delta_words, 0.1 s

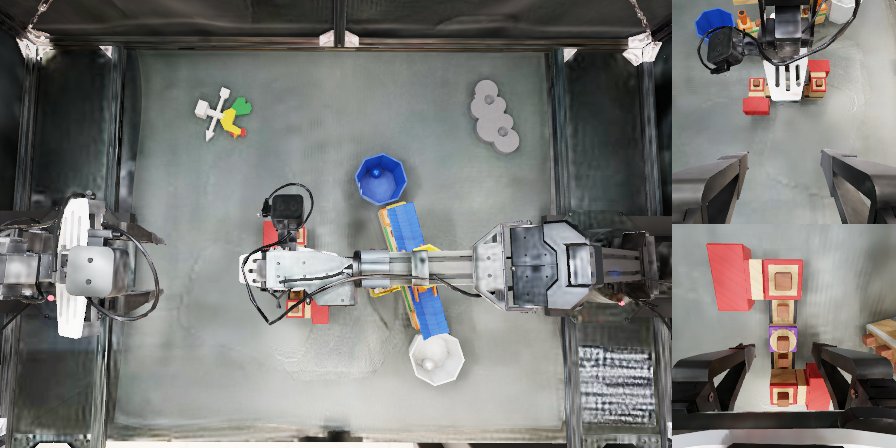R -65 795 -8, 1 100 0, 100 -1 0, 56. L -229 590 3, 58 81 0, -1 0 -100, 55. Camera 864, 1 100 10, 100 -1 0

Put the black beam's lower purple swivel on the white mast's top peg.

R left 1 up 6 away 2 cw 1 tipleft 1 L right 2 down 2 tipleft 1 open 1
